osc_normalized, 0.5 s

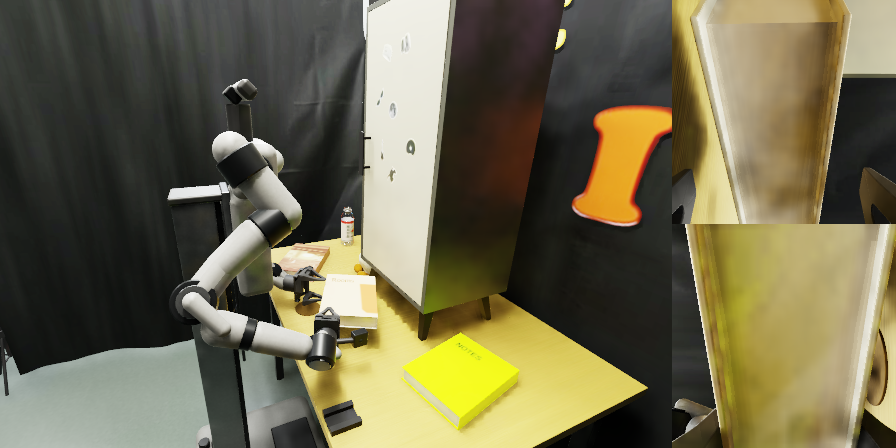R 170 -143 94, 42 91 -1, -1 0 -100, 40. L 204 7 93, 77 -64 0, 0 0 100, 71. Camera -110 -893 672, 35 87 -34, 93 -37 0

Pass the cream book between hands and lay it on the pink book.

[0.002, -0.001, -0.001, -0.002, -0.003, -0.002, 1.00, 0.102, -0.086, 0.000, -0.001, 0.001, 0.001, -0.58]
